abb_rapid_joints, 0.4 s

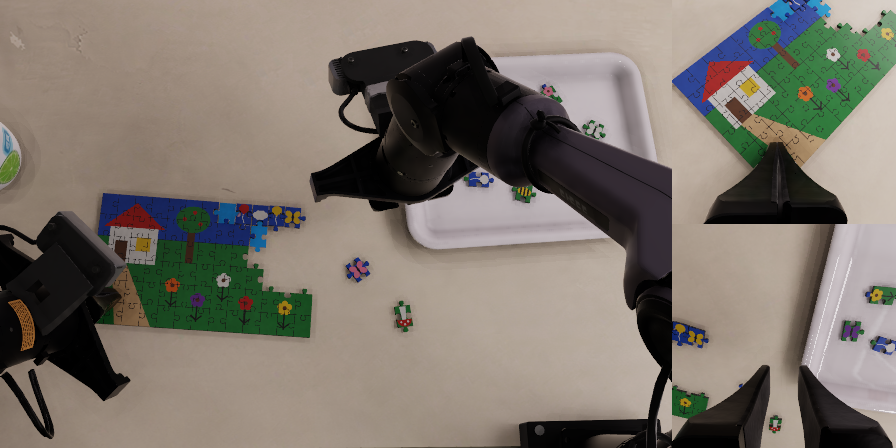R joints 37 108 -58 3 48 17, 252 -118 57, -1 0 -100, 27 -96 -1, 22. L joints -50 84 -7 2 -14 -1, 150 136 15, 33 -41 -85, -74 -67 3, 0. Camera -6 4 836, 28 -9 -96, 2 -100 9
T_ROB_R: MoveAbsJ [36.8,108.2,-58.0,3.0,48.0,17.0], vmax, fine, tool0;
T_ROB_R: g_MoveTo 21.5;
T_ROB_L: MoveAbsJ [-50.0,84.1,-7.4,1.5,-13.7,-1.4], vmax, fine, tool0;
T_ROB_L: g_MoveTo 0.0;

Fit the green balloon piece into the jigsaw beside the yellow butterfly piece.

T_ROB_R: MoveAbsJ [26.7,105.1,-52.5,1.1,45.6,-1.3], vmax, fine, tool0;
T_ROB_R: g_MoveTo 20.7;
T_ROB_L: MoveAbsJ [-50.1,84.2,-7.1,0.2,-12.1,-0.3], vmax, fine, tool0;
